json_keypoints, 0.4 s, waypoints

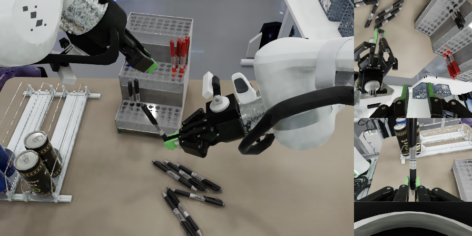R 403 7 173, -1 88 -47, 99 -7 -14, 10. L 479 53 334, 28 -50 -82, 88 48 1, 33. Camera 8 5 719, 65 -2 -76, 0 -100 2
{"right": {"points": [404.5, -98.5, 229.9, 388.6, 8.1, 175.2, 418.2, 6.1, 170.9]}, "left": {"points": [445.4, 113.1, 431.9, 502.8, 65.5, 334.2, 456.1, 39.9, 333.7]}}

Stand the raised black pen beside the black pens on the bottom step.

{"right": {"points": [426.3, -80.4, 206.7, 416.4, 39.6, 202.8, 436.4, 39.5, 202.6]}, "left": {"points": [386.2, 132.0, 444.8, 440.5, 81.7, 346.7, 392.6, 57.9, 347.0]}}
